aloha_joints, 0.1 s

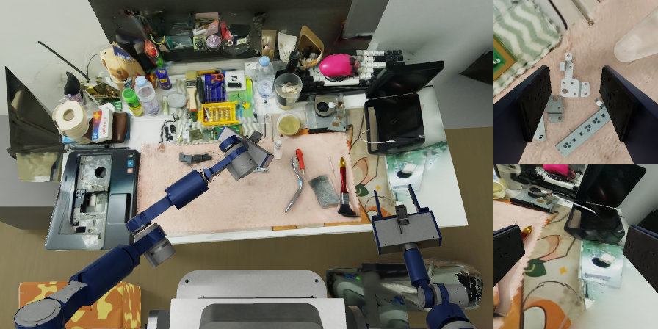R joints -138 69 120 -145 34 34 -14, 386 -395 137, 93 1 -37, 11 -96 26, 86. L joints -129 -113 142 -53 -10 71 -21, 557 -12 45, 32 -24 -92, -58 -81 1, 43. Camera 57 19 1264, 35 0 -94, 0 -100 0
[-2.250, -1.979, 2.481, -0.919, -0.172, 1.245, -0.359, 0.50, -2.411, 1.206, 2.087, -2.536, 0.585, 0.595, -0.239, 1.00]

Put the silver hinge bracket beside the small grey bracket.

[-2.240, -1.923, 2.482, -1.024, -0.200, 1.304, -0.371, 0.49, -2.411, 1.206, 2.087, -2.536, 0.585, 0.595, -0.239, 1.00]
